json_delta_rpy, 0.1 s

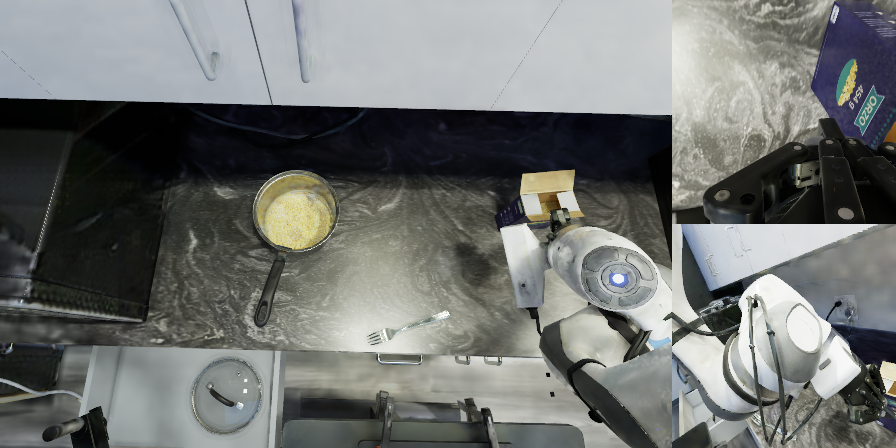R 536 -233 125, 37 -34 -87, 93 22 30, 0. Camera 338 194 842, 30 0 -95, 0 -100 0

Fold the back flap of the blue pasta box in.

{"arm": {"position": {"x": 5.4, "y": 1.0, "z": 4.5}, "rotation": {"roll": -0.1, "pitch": -0.2, "yaw": 0.1}}}
